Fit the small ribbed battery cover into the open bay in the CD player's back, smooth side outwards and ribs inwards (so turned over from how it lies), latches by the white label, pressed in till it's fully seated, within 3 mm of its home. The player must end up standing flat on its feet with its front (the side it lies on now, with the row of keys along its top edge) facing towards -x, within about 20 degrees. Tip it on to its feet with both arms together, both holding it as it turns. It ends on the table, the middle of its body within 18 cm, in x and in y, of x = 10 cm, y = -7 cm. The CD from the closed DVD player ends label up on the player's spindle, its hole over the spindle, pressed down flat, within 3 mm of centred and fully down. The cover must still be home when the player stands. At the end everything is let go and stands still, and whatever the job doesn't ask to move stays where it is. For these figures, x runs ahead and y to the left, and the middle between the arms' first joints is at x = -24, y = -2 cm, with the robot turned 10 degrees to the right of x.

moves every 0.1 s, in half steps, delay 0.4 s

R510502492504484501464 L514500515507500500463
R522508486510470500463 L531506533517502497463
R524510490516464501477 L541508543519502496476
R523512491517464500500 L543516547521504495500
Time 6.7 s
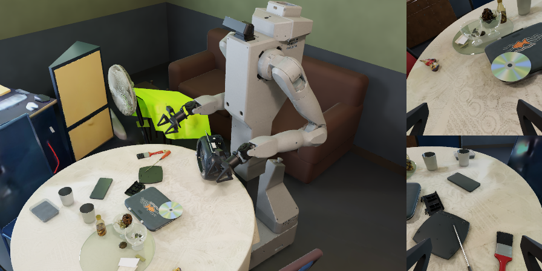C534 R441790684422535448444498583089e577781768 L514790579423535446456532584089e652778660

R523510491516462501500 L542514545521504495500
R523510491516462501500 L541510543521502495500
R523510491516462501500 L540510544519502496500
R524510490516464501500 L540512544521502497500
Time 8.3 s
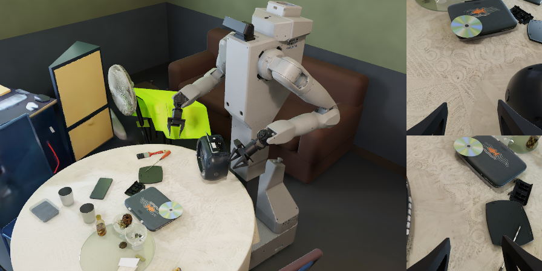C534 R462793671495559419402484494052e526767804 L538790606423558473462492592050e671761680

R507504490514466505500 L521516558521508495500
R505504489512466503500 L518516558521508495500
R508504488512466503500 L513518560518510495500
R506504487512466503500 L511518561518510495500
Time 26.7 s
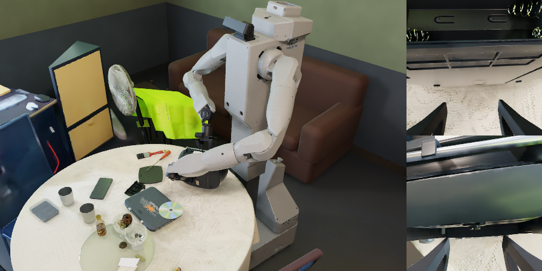C534 R505807648493580440411522539053e489763788 L488812608535570563591491460051e569734564

hold
hold
hold
hold
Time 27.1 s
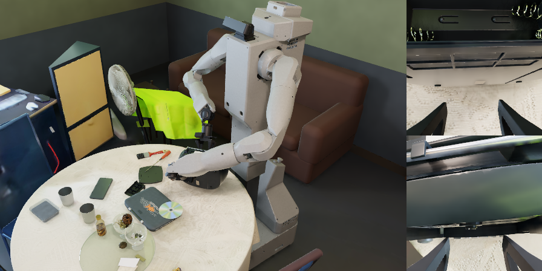C534 R505807648493580440411521539053e489763788 L487812608535570563591491460051e569734564

hold
R494468508499498502528 L495456494501496498525
R489434517496498502528 L488410489505494496525
R474438528490496508516 L476416489516486494515
R447456534484496516500 L471450482523478491500
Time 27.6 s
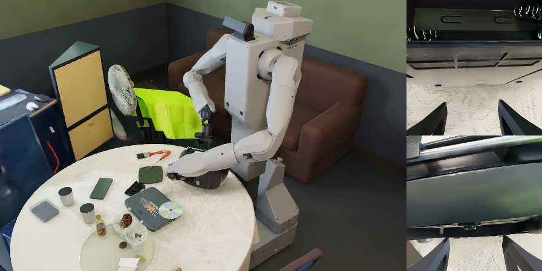C534 R505807648493580440411521539053e489762788 L487812608535570563591491460051e569733564

R437484546485496519500 L480488486525476485500
R433496551485494519500 L494508501525480481500e489508509
R455500537492496512500 L494508508518488488500e487500505
R452506535492498512500 L485498504516488491500
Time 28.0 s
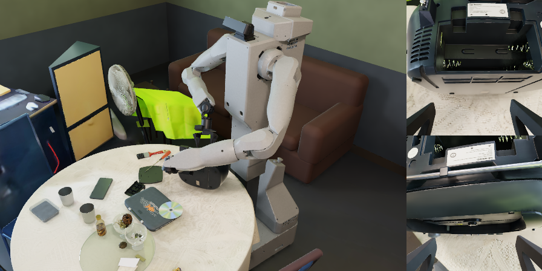C534 R503797651492576435409520535079e486757793 L482797609532563571593492465075e568730562

R445504530484496513500 L470478501520482492500
R452508530489498512500 L481490499516484491500
R444518532497498512500e504468529 L493502500517486490500
R440514520490496510500e504476522 L492504504522484486500
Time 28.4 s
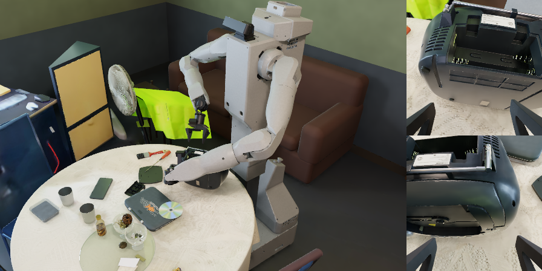C534 R492795659486567427406513531079e482743805 L482798608528547584596486476075e567732563

R449514518492500509500 L489504505518486488500e492510509
R442524514500502507500 L488500504517486490500e493506507
R437522496501500506500 L483492500520484489500
R448518491 L481486499517486492500
